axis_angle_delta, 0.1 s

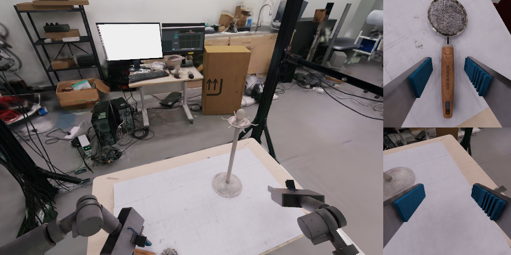R 512 -381 97, 73 -1 -68, -3 -100 -3, 74. L 301 159 32, -7 -40 -91, -99 16 1, 49. Base. Camera 56 1 773, 80 -1 -61, 0 -100 1

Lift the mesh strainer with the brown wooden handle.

right position: 0.0 0.0 0.0; rotation: 0.77 0.63 0.04 0.1
left position: 0.0 -0.1 -0.2; gripper: 4.8
base: 0.0 0.0 0.0
